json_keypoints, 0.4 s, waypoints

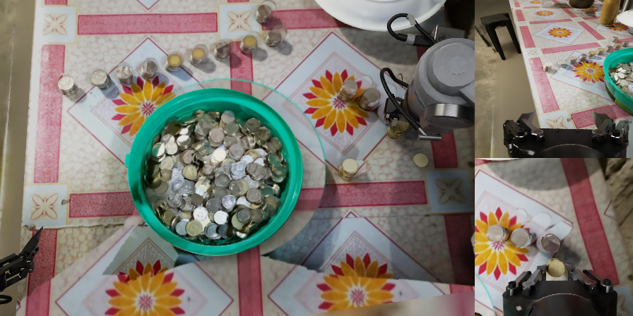R 474 -292 42, 16 -3 -99, -22 -98 0, 27. L 296 323 119, 78 -22 -59, -26 -97 2, 88. Camera 115 -11 989, 31 0 -95, -1 -100 0
{"right": {"points": [455.1, -288.3, 160.3, 479.2, -269.7, 41.9, 469.0, -315.2, 41.9]}, "left": {"points": [202.6, 349.5, 189.1, 282.3, 270.9, 120.0, 310.1, 375.0, 117.7]}}

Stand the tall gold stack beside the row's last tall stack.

{"right": {"points": [466.1, -338.7, 169.8, 486.9, -329.8, 51.6, 485.9, -349.7, 51.6]}}
